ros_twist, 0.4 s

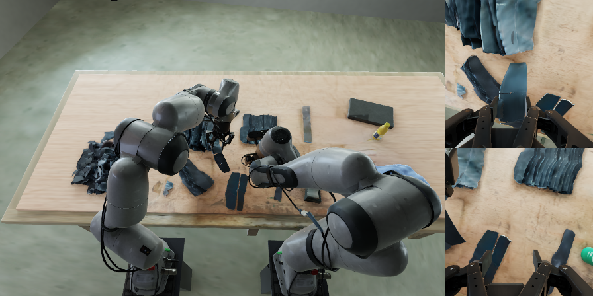R 388 -150 162, 24 11 -96, 21 -98 -6, 70. L 479 40 137, -35 18 -92, 9 -97 -22, 48. Camera -174 -15 1178, 53 2 -85, 2 -100 -1

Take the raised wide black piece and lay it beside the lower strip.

right_twist: {linear: {x: 0.028, y: 0.101, z: 0.056}, angular: {x: 0.06, y: -0.19, z: 0.30}}
right_gripper: {position: 0.070}
left_twist: {linear: {x: 0.010, y: -0.122, z: 0.020}, angular: {x: -0.09, y: 0.09, z: -0.15}}
left_gripper: {position: 0.008}
